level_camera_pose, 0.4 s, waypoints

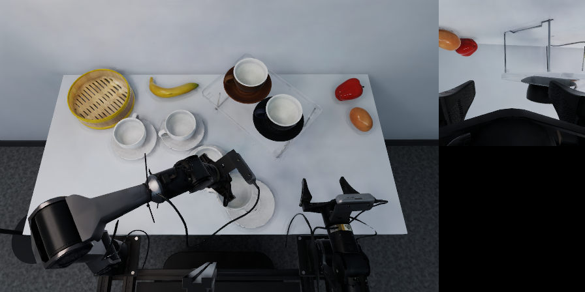R 290 737 186, -2 31 95, -100 4 -4, 99. L 17 755 205, 32 92 22, -54 -1 84, 7. Camera 881, 0 93 37, 100 0 0
R573684297498531595400504496099 L504689301532592522446499584007

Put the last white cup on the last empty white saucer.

R573684297498531595400504496100 L518694299534593517455500589000
